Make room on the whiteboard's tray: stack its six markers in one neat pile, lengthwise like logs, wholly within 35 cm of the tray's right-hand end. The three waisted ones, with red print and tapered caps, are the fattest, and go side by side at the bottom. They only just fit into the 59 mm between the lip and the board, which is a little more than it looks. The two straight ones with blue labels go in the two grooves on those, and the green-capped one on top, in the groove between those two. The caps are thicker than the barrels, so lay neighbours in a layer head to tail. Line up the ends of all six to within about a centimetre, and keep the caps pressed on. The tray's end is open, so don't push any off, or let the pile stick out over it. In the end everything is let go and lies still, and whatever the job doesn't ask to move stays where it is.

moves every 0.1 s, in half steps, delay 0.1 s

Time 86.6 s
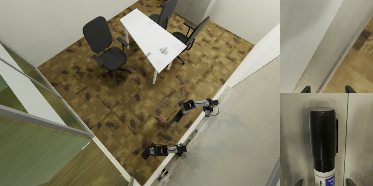C568 R620932233532590471566457438032 L710897347531587462411540520027

R486514491498500507500
R486514491498500507500
R486514491498498507500
R488514492498498507500
R488514492500500506500
R488514492500500506500
R486514491498500507500
R486514491498500507500
R486514491498500507500
R488514492498500507500
R488514492500500506500
R488514492500500506500
R488514492500500506500
R486514491498500507500
R488522489498500507495
R489530491500500506495
R491532490500500506488
R491530492500500506491
R488532492499500508486
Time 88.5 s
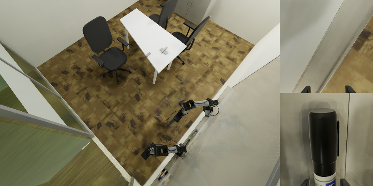C568 R621933232533590471565456438022 L710897347531587462411540520027

R485534492499500508490
R482532492499500508494
R481532493499500511495
R481532493501500513495
R479532495501500513505
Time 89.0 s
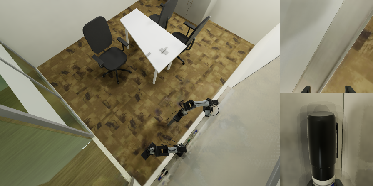C568 R622934232535589470565454439015 L710897347531587462411540520027

R478532496501500513500
R478532496502498514500
R476532497502498514500
R476532497502498514500
R476532497502500514500
R476532497502500514500
R480500499502500511500
R486470499502498509500
R483452502502498509500
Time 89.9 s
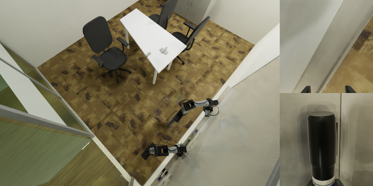C568 R622934232534589470565455439015 L710897347531587462411540520027

R481438503
R478410506497500497500
R473392508493500493500
R435402478492502494500
R403418447488502495500
